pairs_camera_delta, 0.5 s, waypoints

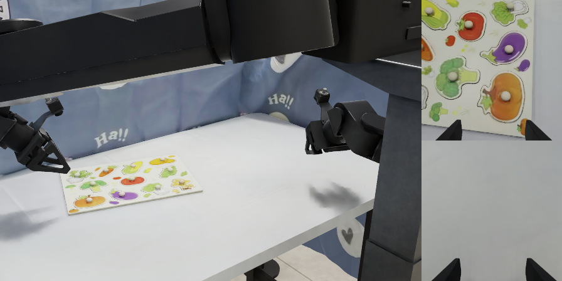R 251 19 1118, -21 41 89, 95 -11 28, 47. L -312 49 998, 63 54 56, 46 32 -83, 47. Camera 510, 0 -93 -37

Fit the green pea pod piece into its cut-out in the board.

R: position x=+0 y=+0 z=+0 rotation rx=+0.1 ry=+0.0 rz=-0.1 grip=+1 | L: position x=-15 y=-1 z=-12 rotation rx=+0.4 ry=-1.0 rz=+0.0 grip=+1
